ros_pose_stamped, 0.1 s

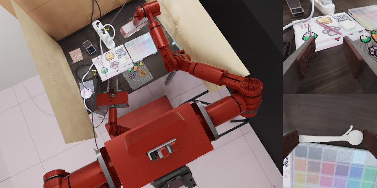R 600 -175 65, 25 4 -97, 15 -99 0, 88. L 376 57 67, 84 -32 -43, -35 -94 1, 38. Camera 72 25 1142, 16 -7 -99, -43 -90 0
right_pose: {position: {x: 0.6001, y: -0.1748, z: 0.0654}, orientation: {x: -0.989, y: -0.075, z: -0.126, w: 0.010}}
right_gripper: {position: 0.0885}
left_pose: {position: {x: 0.3764, y: 0.0566, z: 0.0666}, orientation: {x: 0.834, y: -0.145, z: 0.523, w: 0.099}}
left_gripper: {position: 0.0384}

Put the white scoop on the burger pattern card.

right_pose: {position: {x: 0.6004, y: -0.1471, z: 0.0748}, orientation: {x: -0.987, y: -0.074, z: -0.139, w: 0.017}}
right_gripper: {position: 0.0828}
left_pose: {position: {x: 0.3766, y: 0.0566, z: 0.0667}, orientation: {x: 0.834, y: -0.145, z: 0.523, w: 0.099}}
left_gripper: {position: 0.0380}
